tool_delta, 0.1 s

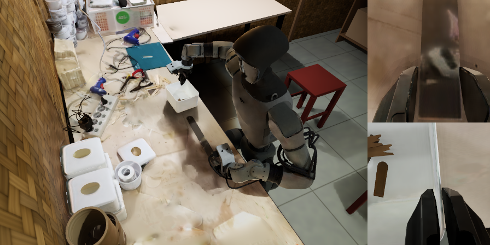R -9 790 1007, -22 97 -11, -38 1 92, 6. L 137 845 567, -27 70 67, 93 0 37, 32. Camera 855, 0 73 68, 100 0 0

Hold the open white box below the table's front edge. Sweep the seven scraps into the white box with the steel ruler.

R502501499499501499494 L500500500500500500468
